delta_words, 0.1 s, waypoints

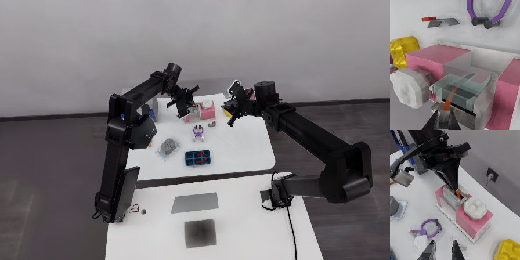R 106 691 463, -70 54 47, 55 0 83, 14. L -25 810 555, 55 83 8, -82 56 -14, 8. Camera 931, -1 89 46, 100 2 0

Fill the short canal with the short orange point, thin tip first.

R down 1 away 1 tipaway 0 open 1 L down 7 away 1 tipaway 0 close 8
